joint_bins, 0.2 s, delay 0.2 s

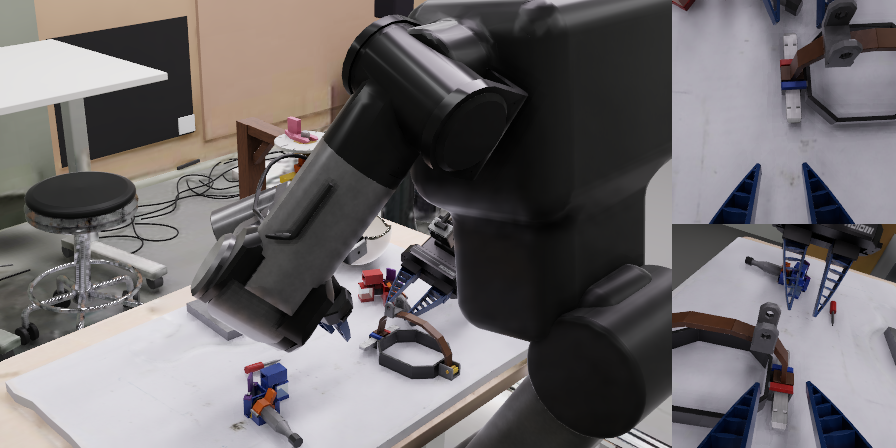R joints -51 -48 107 -49 163 66 100, 298 -124 53, 0 93 -38, 95 11 28, 35. L joints -28 29 -39 -96 -122 -68 -42, 311 9 57, 2 -55 -84, -100 -3 0, 29. Camera -554 884 768, 65 -65 -40, -71 -70 0

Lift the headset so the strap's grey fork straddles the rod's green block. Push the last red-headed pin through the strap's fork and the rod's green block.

128 127 128 127 130 127 123 89 127 131 132 133 136 128 137 75
